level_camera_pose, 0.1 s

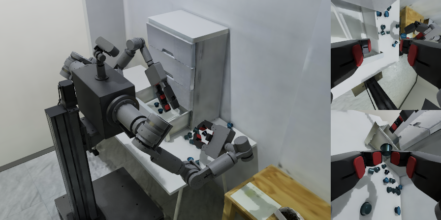R 192 1165 1473, -42 33 84, 44 -73 51, 3. L 37 1095 1625, 43 77 -48, 34 -63 -70, 106. Camera 1316, 0 56 83, 100 0 0
R548791618458533584544427551003 L509774656543577452534437430106

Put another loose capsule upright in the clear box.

R540788616451523584573457554000 L514771646545567442528427438106
